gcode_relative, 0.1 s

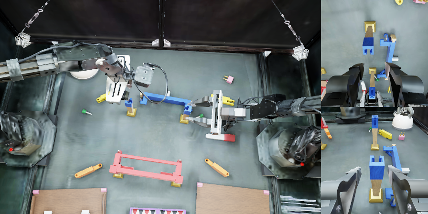R 106 -112 108, 9 92 -37, 100 -10 0, 43. L 140 96 169, -3 -27 -96, 99 -11 0, 36. Camera -184 -12 924, 35 0 -94, 4 -100 1

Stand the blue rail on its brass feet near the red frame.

T1 G91 G1 X-1.9 Y-5.6 Z2.3 A0.0 B0.0 C0.0 S43.6
T2 G91 G1 X8.6 Y-12.3 Z3.9 A0.0 B0.0 C0.0 S35.6
